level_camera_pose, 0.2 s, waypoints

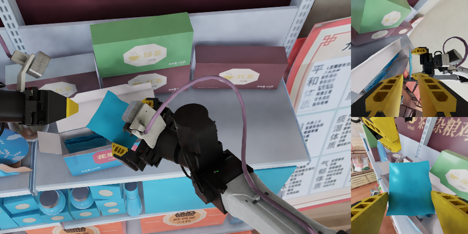R -67 669 366, -80 33 50, 46 -21 86, 82. L -175 614 376, 88 41 24, 48 -76 -44, 28. Camera 856, 3 86 51, 100 -4 0
R483667342420533550546479586082 L456653344588541524548424456028

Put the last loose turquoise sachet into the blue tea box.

R479663342416526548542475587078 L456650343588539525547424455028
